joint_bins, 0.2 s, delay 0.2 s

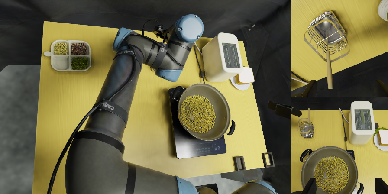R joints -72 -55 -110 -79 82 16, 379 -364 439, 49 -1 -87, -1 -100 0, 88. L joints -111 -126 -75 -42 89 -173, 720 -122 195, 41 -16 -90, 47 88 5, 87. Camera 292 199 874, 24 -28 -93, -7 -96 27

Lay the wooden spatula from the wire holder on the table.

128 128 128 128 128 128 255 127 127 129 128 129 126 255
